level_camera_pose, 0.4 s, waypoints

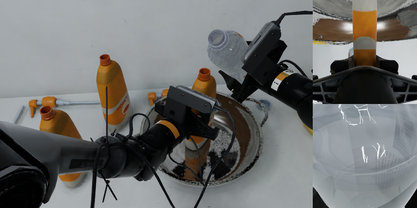R 155 358 481, -42 21 88, 63 -64 45, 73. L 74 426 411, 57 26 78, -80 -1 60, 37. Camera 548, -5 71 70, 100 7 0
R539589370458521588563436545073 L518606353557526578420499560037

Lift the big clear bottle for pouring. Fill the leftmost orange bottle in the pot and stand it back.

R540583372461523589576453545032 L518606353557526578420500560000
